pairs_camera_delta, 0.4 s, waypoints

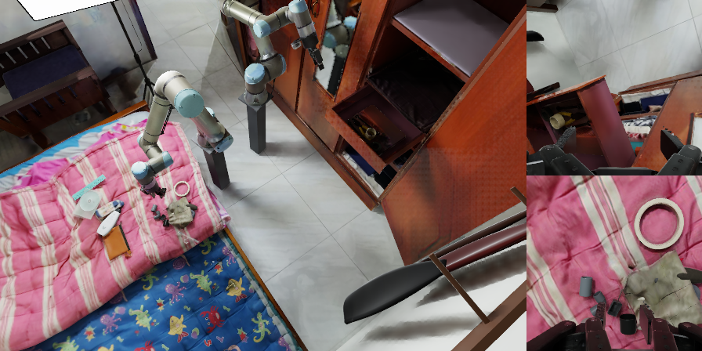R -581 114 1858, 1 46 89, 99 9 -5, 39. L 278 -537 1667, 41 73 54, -14 -54 83, 88. Camera 1888, -1 -45 -89

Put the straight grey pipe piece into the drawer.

R: position x=-69 y=+48 z=+102 rotation rx=+1.1 ry=+2.2 rz=+4.3 grip=+1 | L: position x=+0 y=+0 z=+0 grip=-1
